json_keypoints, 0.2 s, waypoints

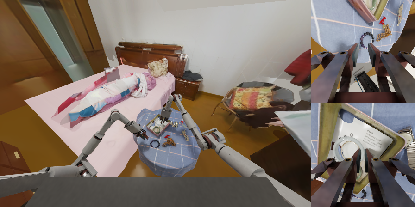R 650 -64 37, 3 16 -99, -20 -97 -16, 9. L 462 85 91, -10 -55 -83, -14 -82 56, 23. Base. Camera 113 0 752, 76 0 -65, 0 -100 -1
{"right": {"points": [646.6, -83.1, 155.7, 653.4, -50.4, 39.6, 647.5, -78.1, 35.0]}, "left": {"points": [473.3, 151.4, 190.5, 458.6, 67.9, 102.9, 464.6, 102.9, 79.0]}, "base": [0.0, 0.0, 0.000]}

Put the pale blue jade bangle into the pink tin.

{"right": {"points": [648.0, -83.2, 149.8, 654.3, -54.6, 32.9, 650.2, -74.0, 29.7]}, "left": {"points": [473.2, 151.5, 190.2, 458.5, 67.9, 102.7, 464.6, 103.1, 78.6]}}
